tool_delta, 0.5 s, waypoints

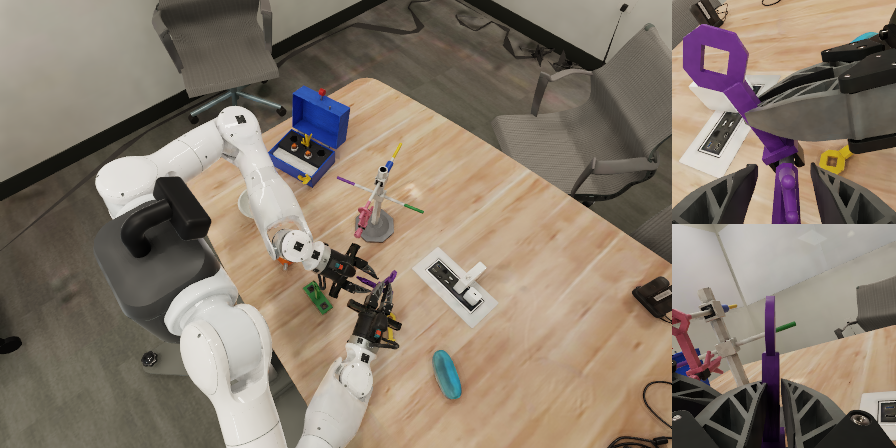R 123 979 401, 37 -9 92, 88 35 -32, 10. L 89 998 411, 80 57 -18, -43 34 -84, 33. Camera 1146, 0 86 51, 100 0 0

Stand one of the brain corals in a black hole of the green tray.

R500500500500500500493 L493494435498497504501
